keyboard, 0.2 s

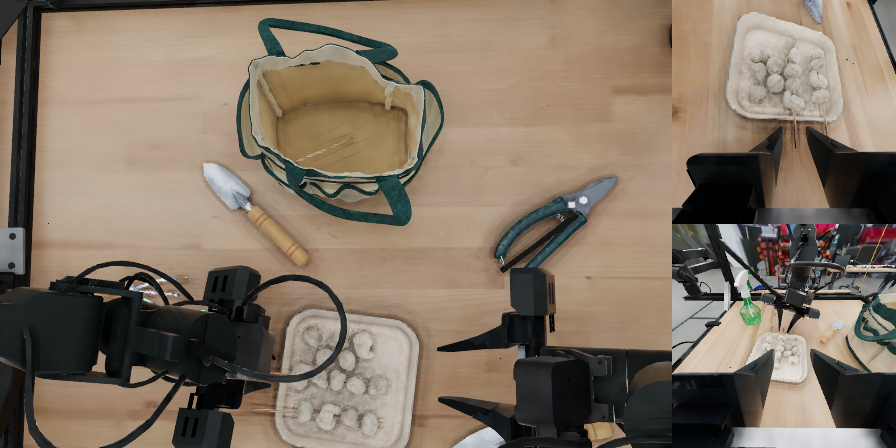R 60 563 -68, -92 40 0, 0 -1 100, 40. L -135 681 -80, 51 81 -29, -11 -27 -96, 26. Camera 706, -8 99 12, 100 8 0

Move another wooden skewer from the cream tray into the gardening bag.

L> a1
